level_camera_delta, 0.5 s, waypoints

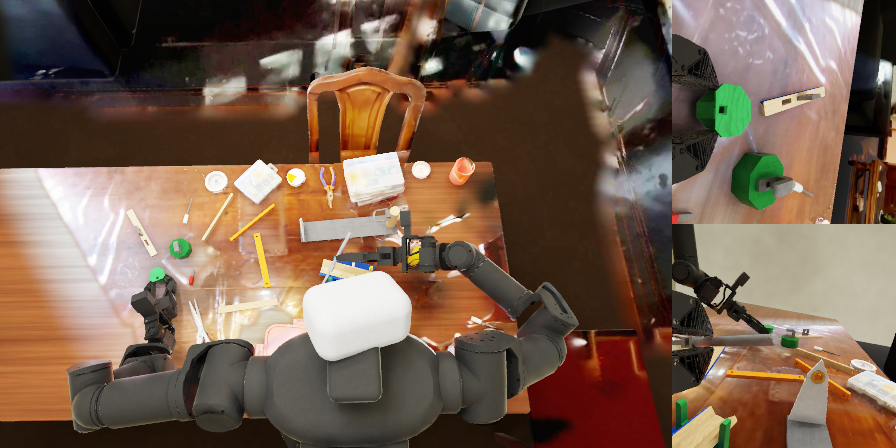R 9 1155 301, -95 29 5, 30 93 21, 9. L -573 1303 270, -33 50 80, 93 0 38, 35. Camera 1325, 0 94 33, 100 0 0

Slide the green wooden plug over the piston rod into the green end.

R500500500500500500491 L589457526502526501465
